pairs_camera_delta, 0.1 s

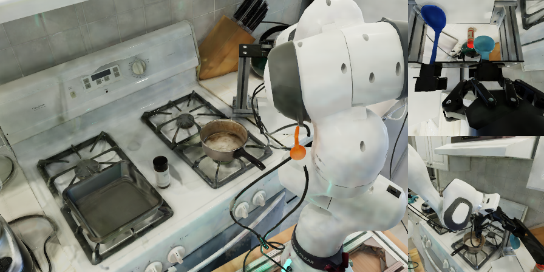R 239 -277 1137, 5 -20 98, -100 -5 4, 54. Camera 884, 0 -73 -68

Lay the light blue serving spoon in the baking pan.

position x=+1 y=+10 z=-12 rotation rx=-0.9 ry=+0.9 rz=+0.6 grip=-40
